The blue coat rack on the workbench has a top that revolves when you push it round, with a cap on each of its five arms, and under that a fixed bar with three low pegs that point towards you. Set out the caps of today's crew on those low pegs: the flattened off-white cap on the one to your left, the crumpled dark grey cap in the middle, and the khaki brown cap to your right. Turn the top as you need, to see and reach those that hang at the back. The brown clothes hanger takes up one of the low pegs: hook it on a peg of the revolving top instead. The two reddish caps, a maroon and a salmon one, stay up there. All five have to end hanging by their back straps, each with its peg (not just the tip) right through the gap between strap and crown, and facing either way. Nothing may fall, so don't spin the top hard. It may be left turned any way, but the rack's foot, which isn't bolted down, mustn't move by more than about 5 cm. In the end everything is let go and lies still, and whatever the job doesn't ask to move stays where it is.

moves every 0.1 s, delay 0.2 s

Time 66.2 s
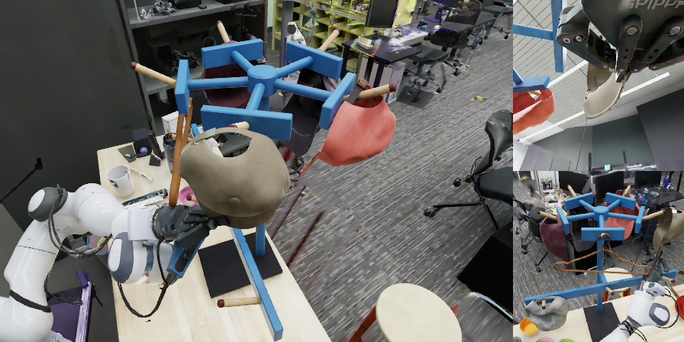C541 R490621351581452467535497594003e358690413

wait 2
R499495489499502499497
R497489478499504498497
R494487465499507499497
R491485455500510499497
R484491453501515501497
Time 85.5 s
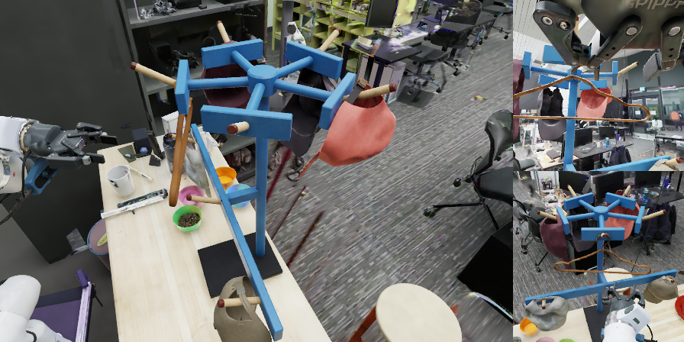C541 R423610394599511496504500600065e273667349

R513426536502478493500
R518428536502479491500
R524448528502485490500
R525466521503490491500
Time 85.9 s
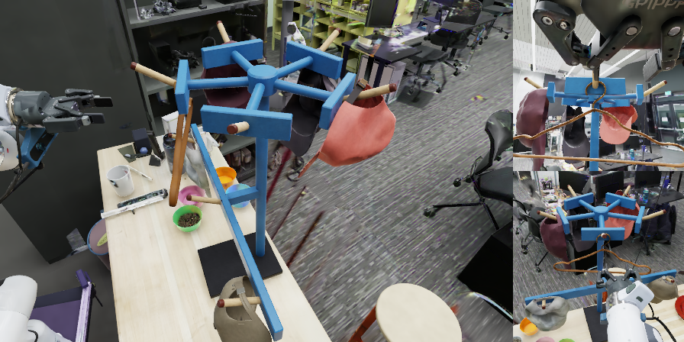C541 R425590404599506514486501599065e285659344

R522480514503494492500
R515485509503496492500
R509486503502497492500
R505487501502498492500
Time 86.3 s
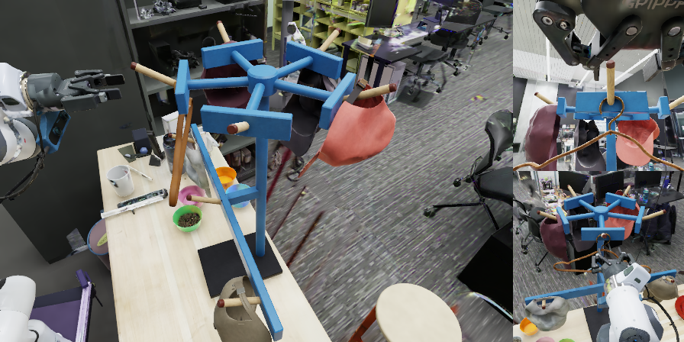C541 R432582410597501523477500597065e295653344

R503488501502499492500
R503488501502499492500
R504489502503499493500
R502490502503499494500
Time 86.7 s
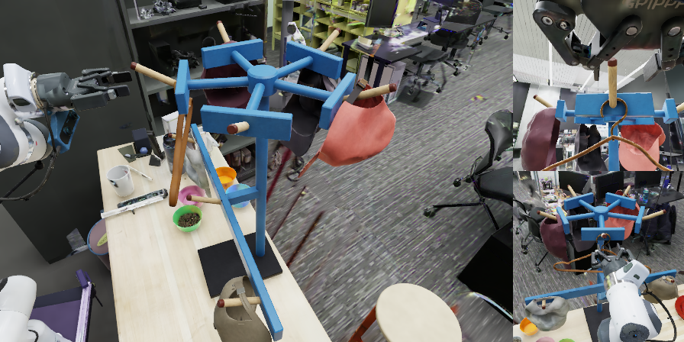C541 R437581411597497525475501597065e298652346

R499491501503499494500
R496491501502499495500
R494491500502499495500
R493491500502499496500
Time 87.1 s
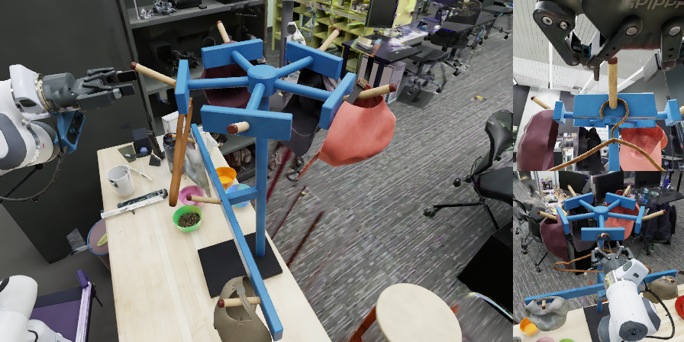C541 R439580412597494525475501597065e299652347

R493491500502499496500
R494494499502500497500
R496497498
R497499498
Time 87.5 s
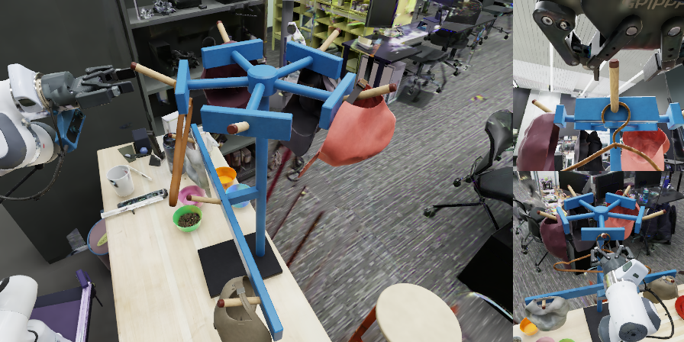C541 R438579412596492525475501597065e299652347

R498500498
R498501499
R498502499
R499503500
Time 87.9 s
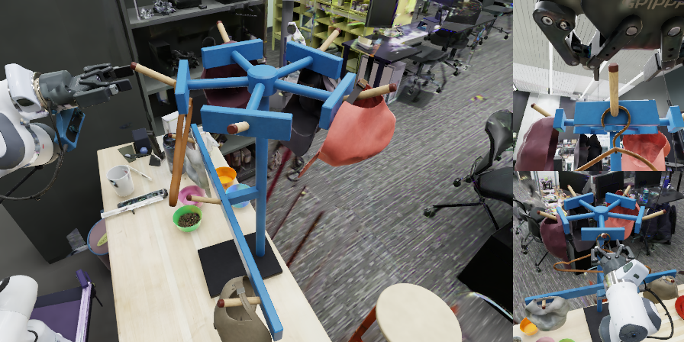C541 R438578412596490525475500597065e299652347

R500503500
R500504500
R500503500
R500503500
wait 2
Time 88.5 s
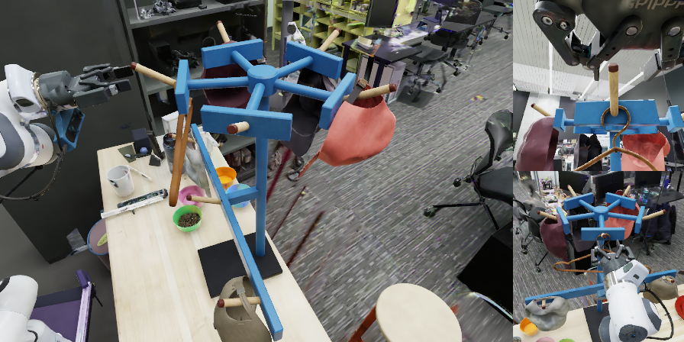C541 R438578412596490525475500597065e299652347

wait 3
R512498504
R523497508
R534496512
R542492516500499498500
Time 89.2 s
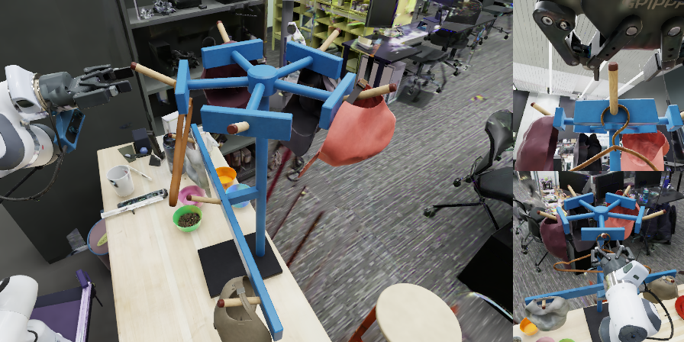C541 R438578412596490525475500597065e298652347

R539488508500498498483
R534487500500498498483
R524487490500498498486
R517487483499497498500
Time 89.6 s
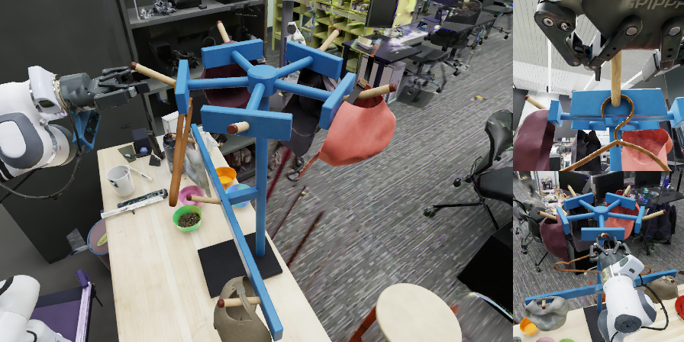C541 R447580414597491524476500597056e305650350

R514489476499496498500
R515491469499495499500
R518494464500495500500
R520496463500494500500
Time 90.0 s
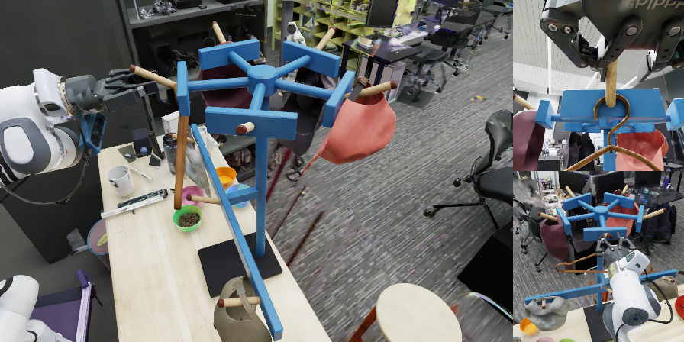C541 R452578408596490525475500597048e309649348

R522498465499494500500
R523499468499493499500
R525500470499493498500
R526500471499493498500
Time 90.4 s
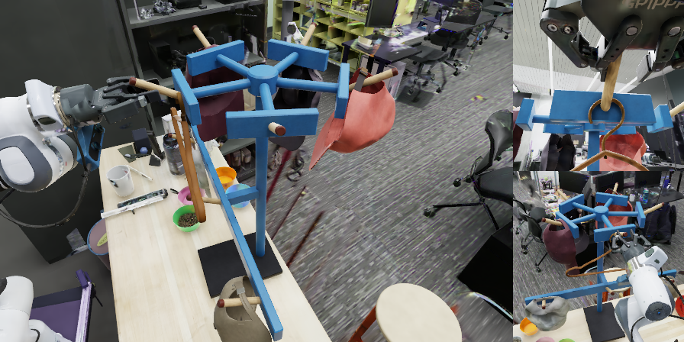C541 R456577396595489528472499596048e311649341

R529500473499494497500
R530500474500494497500
R533499476500494496500
R535499477499494496500
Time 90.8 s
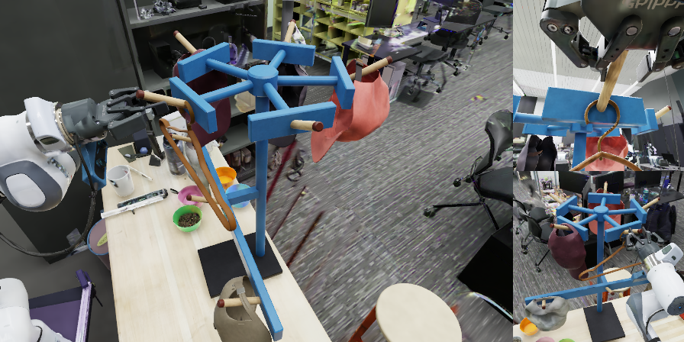C541 R461577386594487532468499595048e316649334

R537498479499495495500
R538497481499495495500
R538496483500495495500
R538495485500495494500
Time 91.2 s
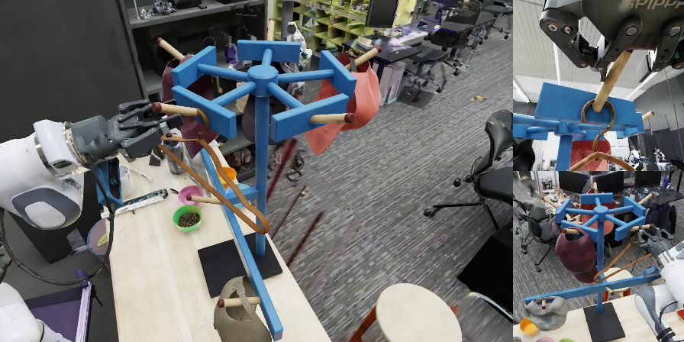C541 R470577375592483536463498593048e325650325

R538494487500495494500
R539493488500495493500
R537492489500495493500
R534492492500495493500
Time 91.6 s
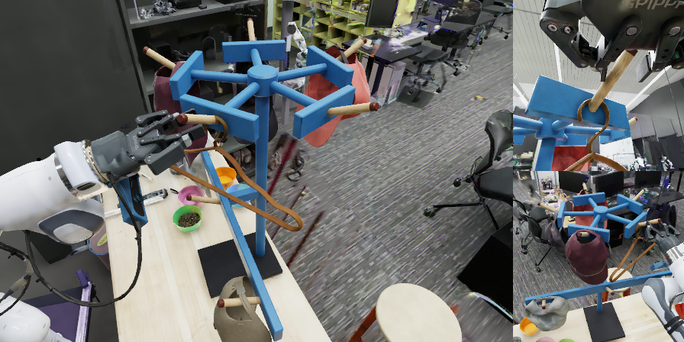C541 R481577368589477539459498591048e336653319

R526491496500496494500
R522491498500497494500
R519490500499498495500
R518490501499498495500
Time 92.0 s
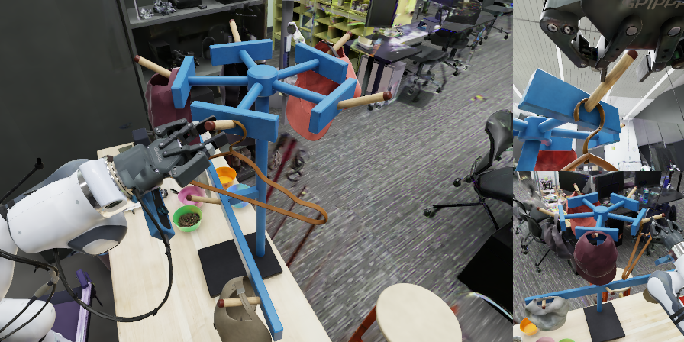C541 R490578363587473542456498590048e347657314

R514490503499499495500
R512490504499499495500
R511490504499499496500
R511489504499499495500
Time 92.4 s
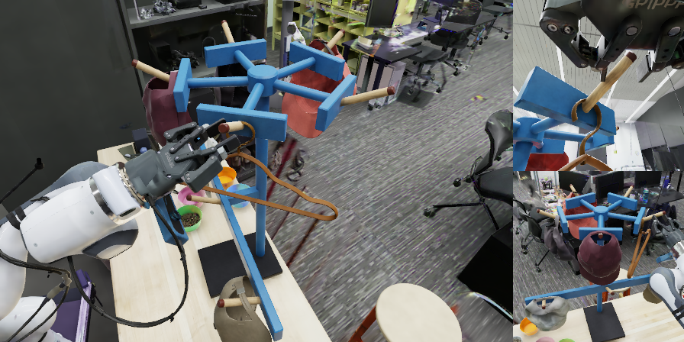C541 R494578362585471543454498589048e352659313

R512489504498499495500
R512489504498499495500
R510490505498499496500
R507490506498499496500
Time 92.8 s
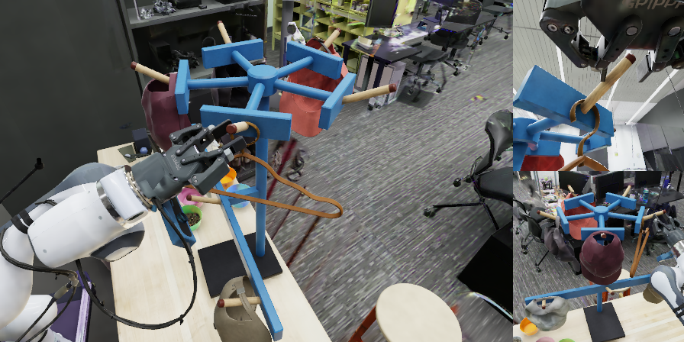C541 R497577361584469543454497589048e356661312

R504490507498500497500
R503491508497500497500
R503491508497500497500
R503491509497500497500
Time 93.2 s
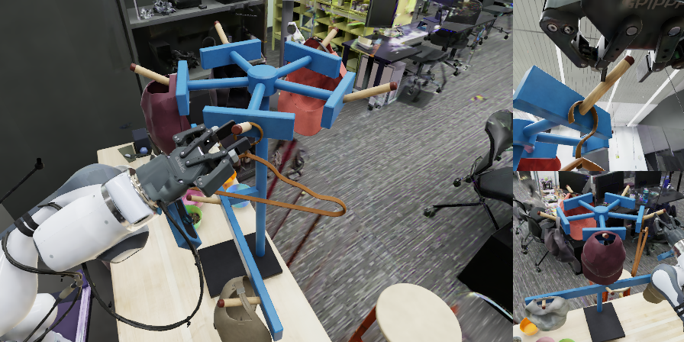C541 R498577360584467544453497588048e358662312

R502493510497499498500
R501495509
R501498508
R500500504
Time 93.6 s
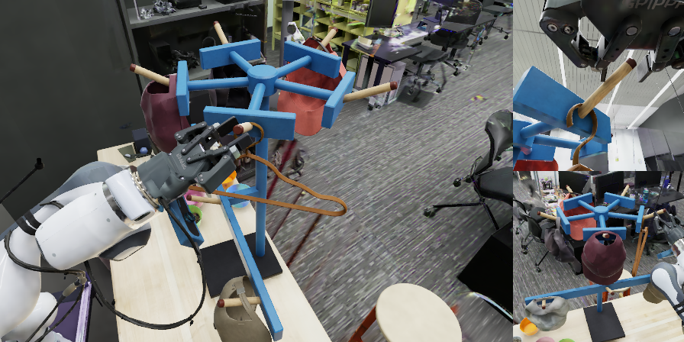C541 R499575360583466544453499588048e360662313

R499501503
R499501503
R499501503
R499501503
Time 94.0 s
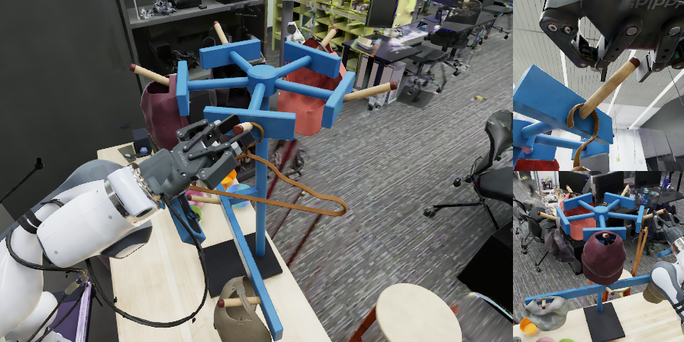C541 R499575361583466544453501588048e361662314

R499501503
R499501503
R499501503
R499501503
R499501503
R499501503
R486506496500500500517
R474511489500500500517
R470513486500500500514
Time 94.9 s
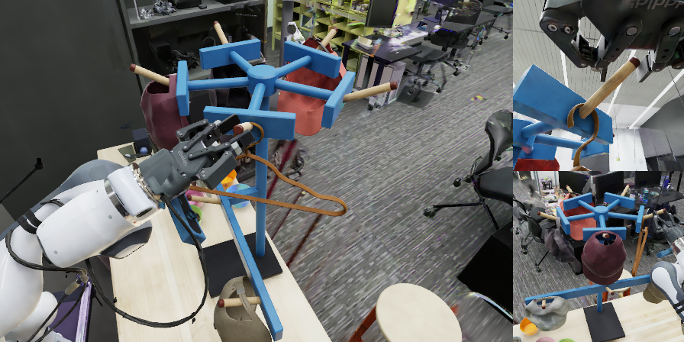C541 R499575361583466545453501588048e361662314

R463516481
R459518480502502501500
R460518482502503501500
R458516491502504502500
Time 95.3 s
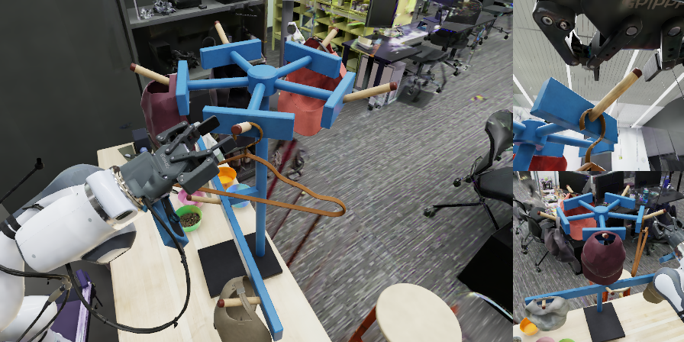C541 R490576360583468547452503587065e353661308

R457515500501504503500
R455513506501505504500
R468512503502505504500
R472513503502506504500
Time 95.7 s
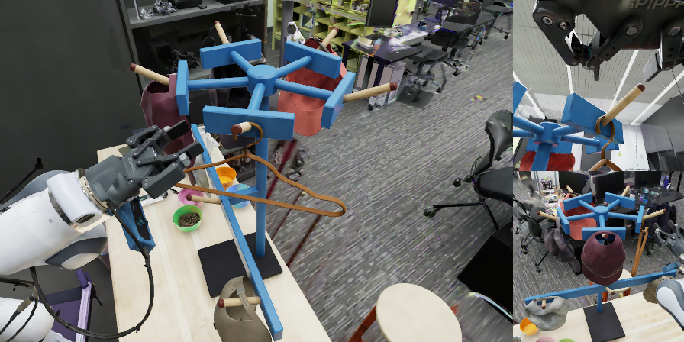C541 R477578361583470547452503588065e339660305

R473513505501507505500
R468512507501507506500
R476511503502507505500
R477512504502507506500
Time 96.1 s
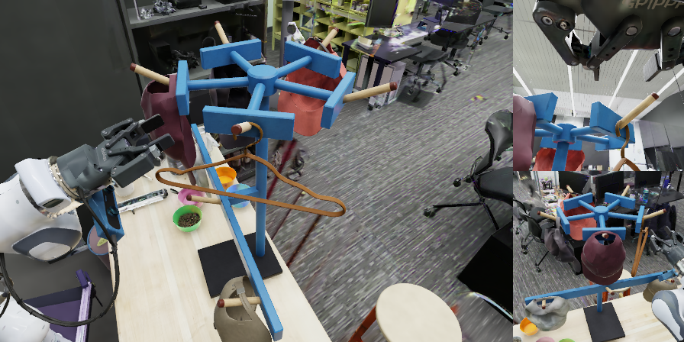C541 R467578365585473546454503588065e328657307

R476513505502507507500
R471512508501506507500
R478511503502506506500
R478511506502506506500
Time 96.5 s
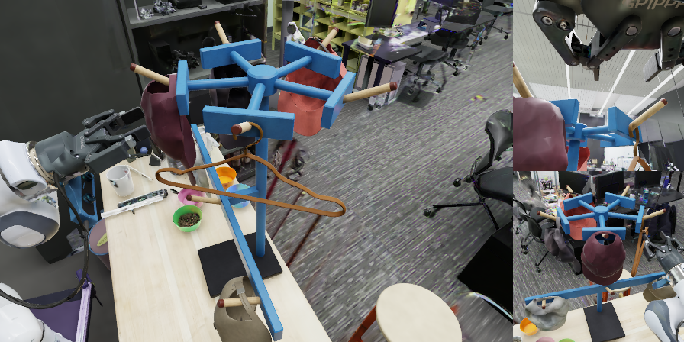C541 R455578372588478542458503591065e314655315

R476511508502506506500
R472510513502506506500
R479510508503505505500
R481509511503506505500
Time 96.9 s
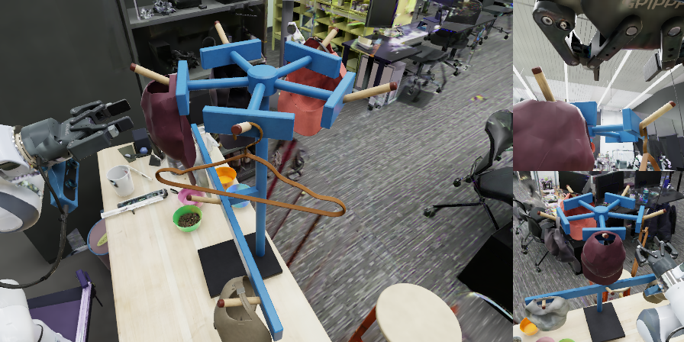C541 R446578379590482539461504592065e304654322

R483509514503506504500
R481508519503507504500
R487508512503507504500e477504533
R489507514503507503500
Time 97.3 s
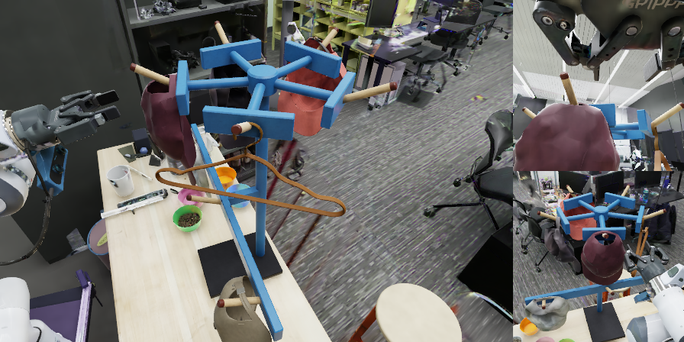C541 R438579388592485537463503593065e297655330

R491506516503507503500
R491505522504507503500
R495503515504507503500
R496500516504507502500
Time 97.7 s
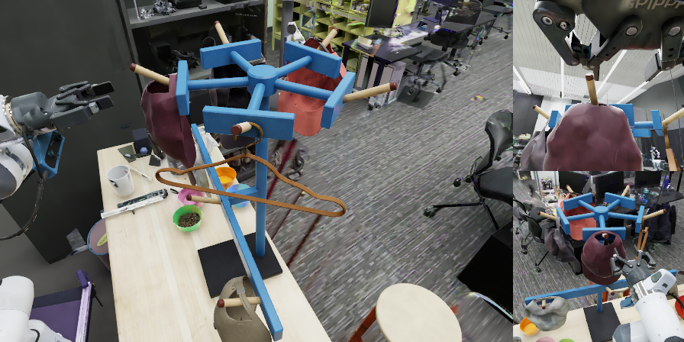C541 R431580399593487534467504594065e291656339

R496497518504507502500
R497496520504507502500
R498495516504507501500
R510494508504506501500
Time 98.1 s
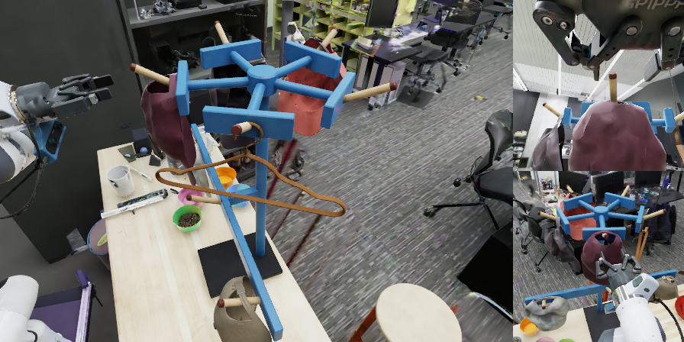C541 R427581409595489530470504595065e288657347

R519493499504505501500
R525493494504505500500
R527492494504504500500
R527493494504503500500
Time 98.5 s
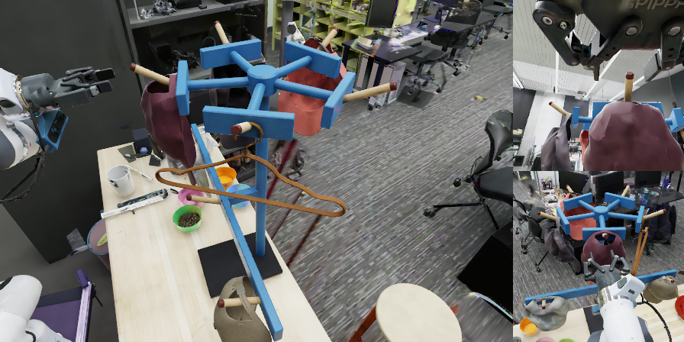C541 R425581416596490528472503596065e287658353

R524492495504502500500
R523492494504502500500
R521491494504502499500
R521491494504503499500
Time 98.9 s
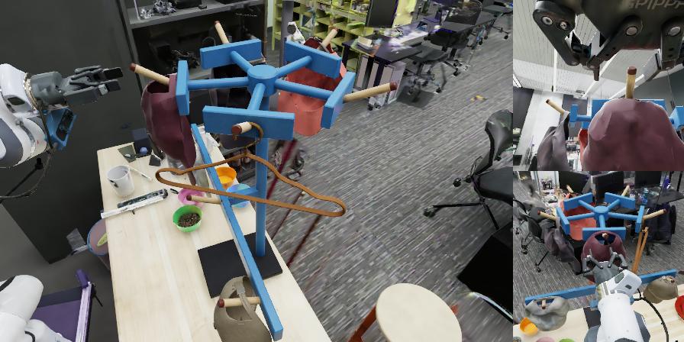C541 R429581417596491526474503596065e290656355

R519492493504503499500
R517492492504502499500
R514493490504502499500
R513493489504502499500
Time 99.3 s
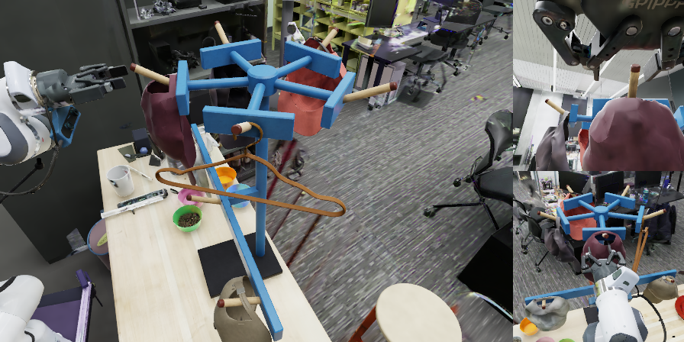C541 R432580419596491526474503597065e292655357

R512494489504502499500
R512494489504502499500
R511495491503502499500
R508495495
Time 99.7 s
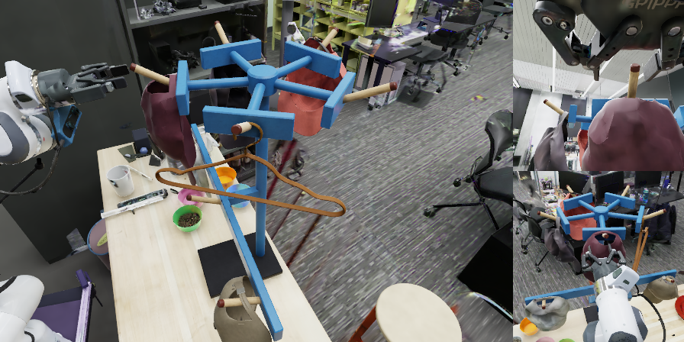C541 R433580418596491525475502597065e293655357

R504496499
R500498501
R499499501
R498500500
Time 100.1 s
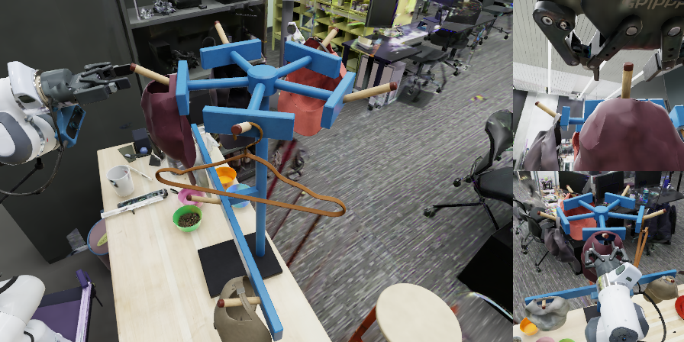C541 R436579416597490524476500597065e295654358

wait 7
R511499495
R523497490500499500500
R535496492
R544494495
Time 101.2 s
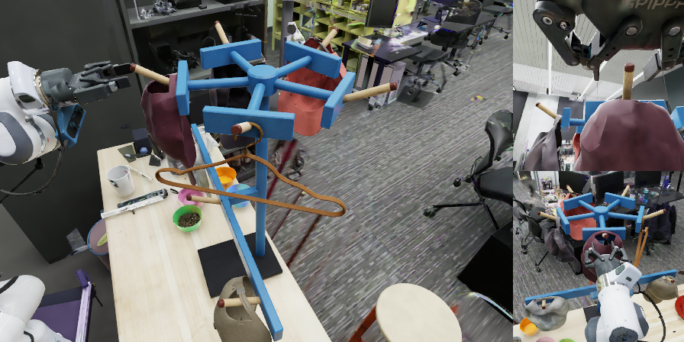C541 R436578416597490524476500597065e296654358

R544493497498498500483
R540491497498498499483
R529491491498497499486
R520492485499497499500
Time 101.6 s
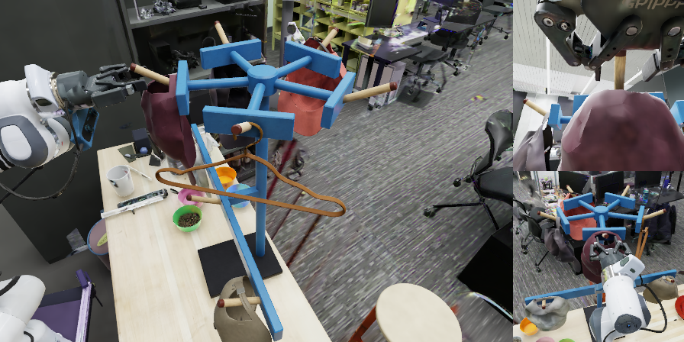C541 R446579413597490524476499597056e302651358

R515494476499497499500
R513497471499496500500
R516498465499495500500
R519501462500494501500
